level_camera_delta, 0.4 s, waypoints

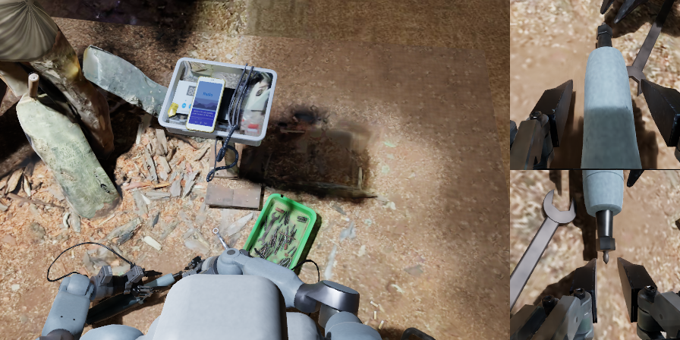R -264 1513 306, -61 79 11, -40 -42 81, 19. L -350 1512 275, 76 62 21, 44 -25 -86, 56. Camera 1545, -1 91 42, 100 1 0

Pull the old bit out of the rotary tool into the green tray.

R491510500500500500499 L512513502500500500499
